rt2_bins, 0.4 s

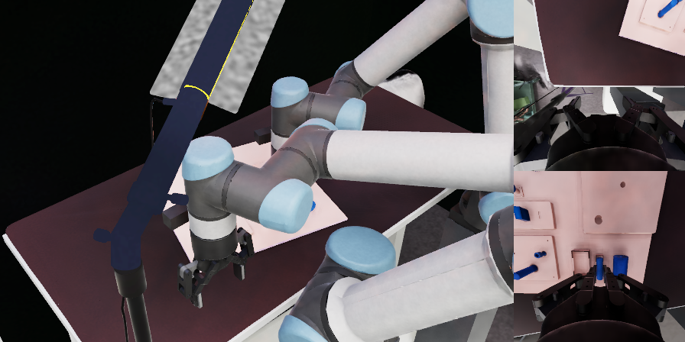R 335 100 50, -1 0 -100, -25 -97 0, 13. L 149 442 151, -1 -1 -100, 0 -100 1, 85. Camera -401 825 925, 60 -52 -61, -66 -76 -1

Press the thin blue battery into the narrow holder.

0 128 128 125 128 128 128 254 128 128 128 128 128 128 0
